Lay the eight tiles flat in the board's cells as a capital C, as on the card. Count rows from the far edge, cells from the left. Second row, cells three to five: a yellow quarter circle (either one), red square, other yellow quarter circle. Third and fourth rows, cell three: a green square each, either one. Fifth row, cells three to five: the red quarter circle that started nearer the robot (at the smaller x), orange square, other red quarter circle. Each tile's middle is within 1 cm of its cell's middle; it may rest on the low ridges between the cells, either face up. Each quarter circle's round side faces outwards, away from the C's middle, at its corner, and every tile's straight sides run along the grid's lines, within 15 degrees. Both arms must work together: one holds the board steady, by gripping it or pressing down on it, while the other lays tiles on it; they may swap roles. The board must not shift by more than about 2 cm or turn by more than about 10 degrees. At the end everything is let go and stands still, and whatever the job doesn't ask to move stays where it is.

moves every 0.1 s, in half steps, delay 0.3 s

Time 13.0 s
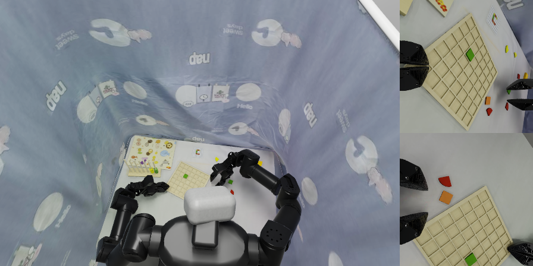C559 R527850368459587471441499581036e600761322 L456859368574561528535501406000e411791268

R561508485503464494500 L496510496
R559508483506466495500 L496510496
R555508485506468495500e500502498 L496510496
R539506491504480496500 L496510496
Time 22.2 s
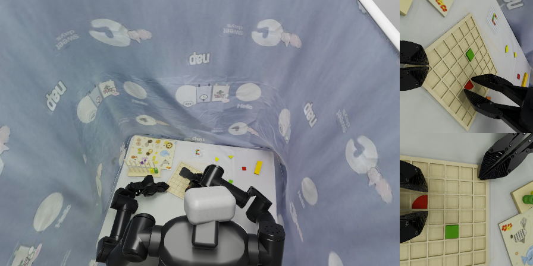C559 R486858367464591518544500590036e571783314 L456859368574561528535501406000e411791268

L496510496
L496510496
L496510496
L496510496
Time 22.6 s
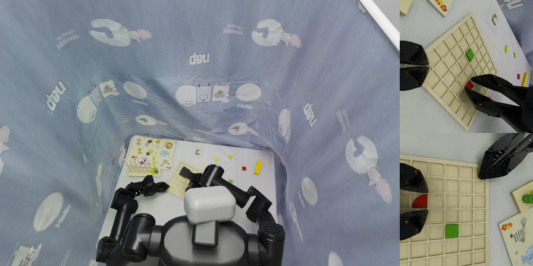C559 R486858367464591518544500590028e571783314 L456859368574561528535501406000e411791268

R500500500500500500506 L496510496
R500498500500500500506 L496510496
R506474497500496502505 L496510496
R514450497500492502500 L496510496
R538450501505478506500e577454531 L496510496
R556464499505468510500e611434532 L496510496
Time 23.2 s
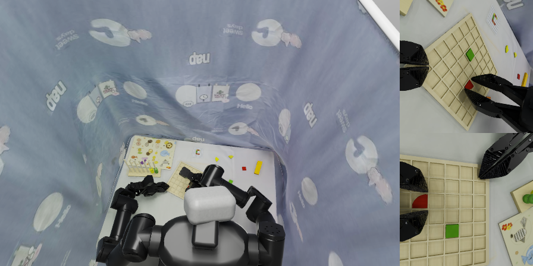C559 R486858367464592518544500590031e572782315 L456859368574561528535501406000e411791268

R584488499504464504500 L496510496
R578494493505462506500 L496510496
R576504491505462506500 L496510496
R574512492502466504500 L496510496
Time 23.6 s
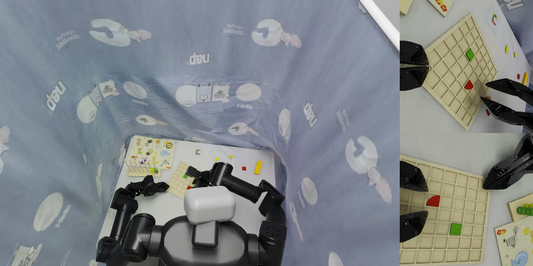C559 R495850365455589510525501597032e589773318 L456859368574561528535501406000e411791268

R550510494500480502500 L496510496
R542512498500486502500 L496510496
R532510497500482504500 L496510496
R538516499500486500500 L496510496
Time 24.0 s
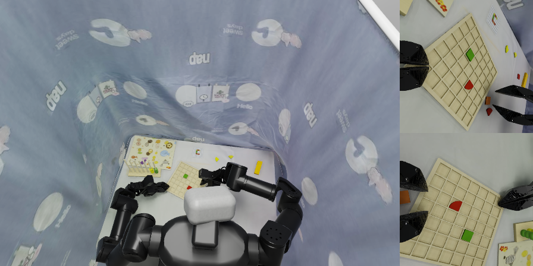C559 R508851363450587501503500600032e603764318 L456859368574561528535501406000e411791268

R530512499500488500500 L496510496
R522508498500490502500 L496510496
R514506503 L496510496
R508508503 L496510496
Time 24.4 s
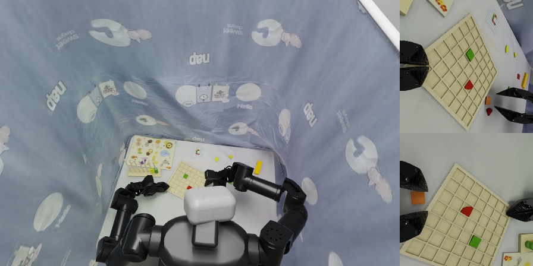C559 R513852362448585495491500600032e607762316 L456859368574561528535501406000e411791268

R504512502 L496510496
R504516500500498500500 L496510496
R502516498 L496510496
R500514498 L496510496
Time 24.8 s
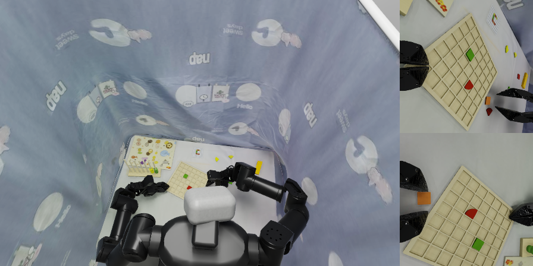C559 R515854362447585494489500599032e608762316 L456859368574561528535501406000e411791268

R500508498 L496510496
L496510496
L496510496
L496510496
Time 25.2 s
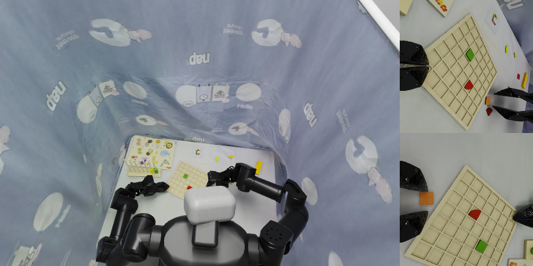C559 R516856362448585494488500599032e607763315 L456859368574561528535501406000e411791268

L496510496
L496510496
L496510496
L496510496
L496510496
R500504498500498500500 L496510496
R501508494 L496510496
R501512492 L496510496
R502514496 L496510496
R502514500 L496510496
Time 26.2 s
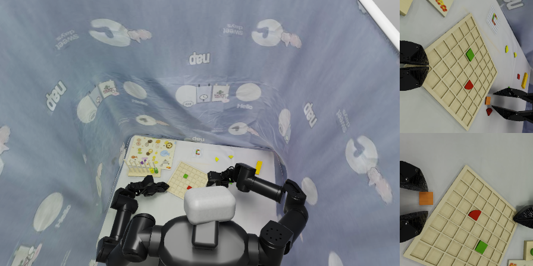C559 R516857362447585494488500599032e607763315 L456859368574561528535501406000e411791268

R500514500 L496510496
R500512498 L496510496
R500510498 L496510496
R502506500500498500467 L496510496
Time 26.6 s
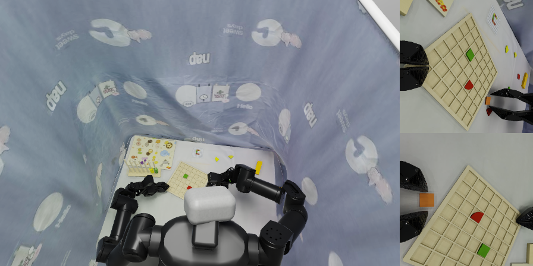C559 R516859361448585493487500599032e607764315 L456859368574561528535501406000e411791268

R502504500500498500467 L496510496
R506506499500500498476 L496510496
R506506499500502498477 L496510496
R506506499500502498477 L496510496
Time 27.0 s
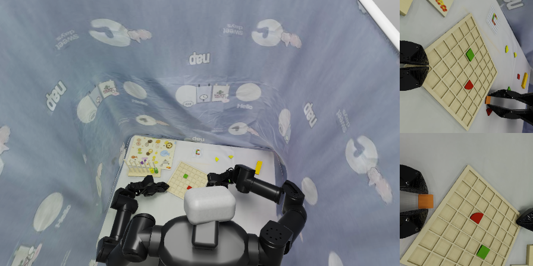C559 R515860361447584493486500599023e606764315 L456859368574561528535501406000e411791268

R506506499500500498477 L496510496
R498478500500504498490 L496510496
R490452503500508498490 L496510496
R459444512500520502490 L496510496
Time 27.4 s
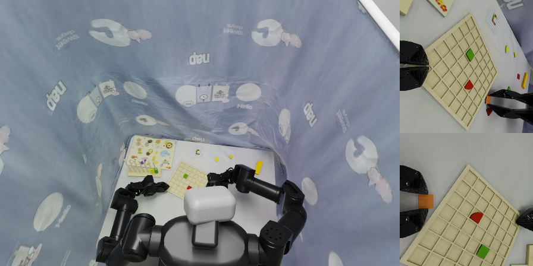C559 R515860361447584493486500599023e606764315 L456859368574561528535501406000e411791268

R437458520502530502490 L496510496
R442476505500520502490 L496510496
R440482503498522502490 L496510496
R437490516500532500490 L496510496
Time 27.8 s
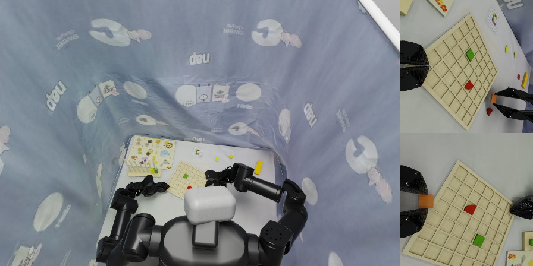C559 R510853364448586501502500600023e605764316 L456859368574561528535501406000e411791268

R442488505500520504490 L496510496
R442492505500520504490e453544490 L496510496
R447502515500530500490e441552487 L496510496
R440496503498522504490 L496510496
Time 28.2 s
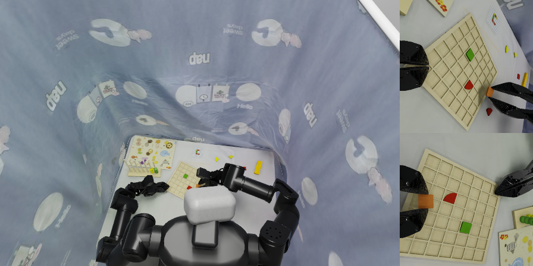C559 R498851365448585509517500598023e597770317 L456859368574561528535501406000e411791268

R458502504498518502490 L496510496
R469506511498520500490 L496510496
R462506503498516502490 L496510496
R472504504498514502490 L496510496
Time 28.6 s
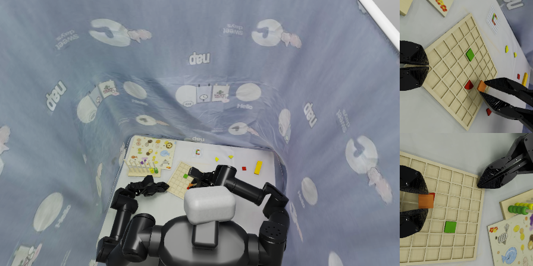C559 R490851369451585519534499594023e587778315 L456859368574561528535501406000e411791268

R480504504498510500490 L496510496
R488502503498506500490 L496510496
R492506501 L496510496
R498512500500502500490 L496510496
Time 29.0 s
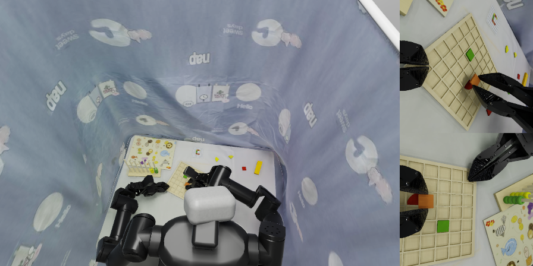C559 R484852369453585523543500590023e580782314 L456859368574561528535501406000e411791268

R496514500 L496510496
R496516498500502500490 L496510496
R498514498 L496510496
R500508498 L496510496
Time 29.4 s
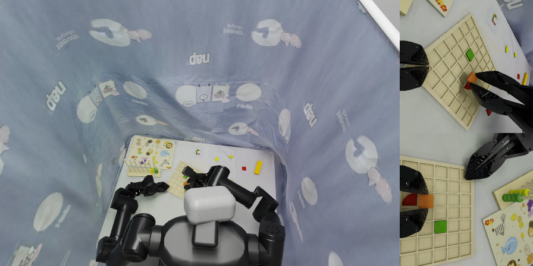C559 R483854370453585524545500590023e578783313 L456859368574561528535501406000e411791268

L496510496
L496510496
L496510496
L496510496
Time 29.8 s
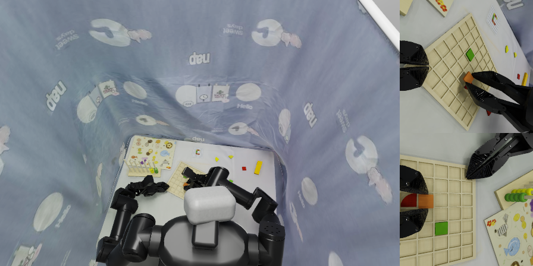C559 R482856370453585524545500589023e578783313 L456859368574561528535501406000e411791268

L496510496
L496510496
L496510496
R498506498 L496510496
R496512496 L496510496
R498516496500500500505 L496510496
R500514496 L496510496
R502508498498500500509 L496510496
R502504498 L496510496
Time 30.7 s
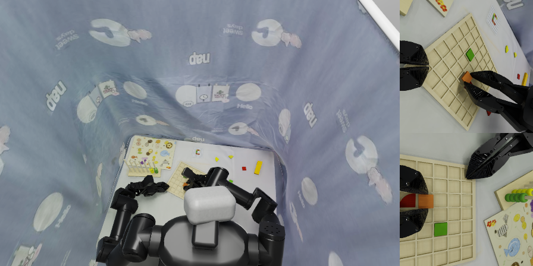C559 R481857370453585525545500589023e577784312 L456859368574561528535501406000e411791268

R502502500500502500514 L496510496
L496510496
R500500498500500500506e503494508 L496510496
Re503492510 L496510496
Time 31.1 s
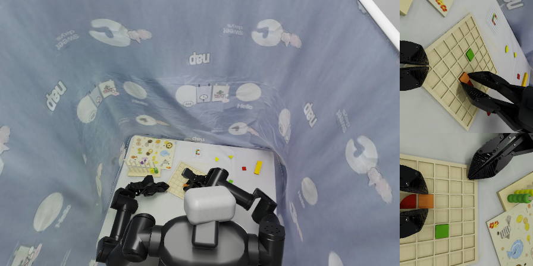C559 R482858370453585524546500589026e577784312 L456859368574561528535501406000e411791268

R515480509 L496510496
R525460516500504498500 L496510496
R541458535502506500500 L496510496
R550470544502508502500 L496510496
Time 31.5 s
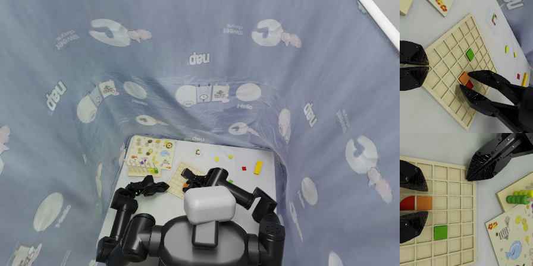C559 R482858369453585523545501589033e579783313 L456859368574561528535501406000e411791268

R566484546500508500500 L496510496
R539488529 L496510496
R541490533502506500500 L496510496
R551492536500506500500 L496510496
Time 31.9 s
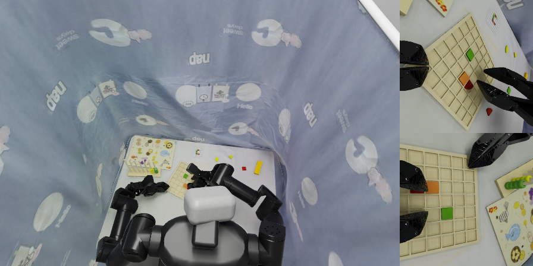C559 R491852376454585526549501587033e583780314 L456859368574561528535501406000e411791268

R568494548500508498500 L496510496
R545494534502506500500 L496510496
R543496530502506500500 L496510496
R553498533500508500500 L496510496
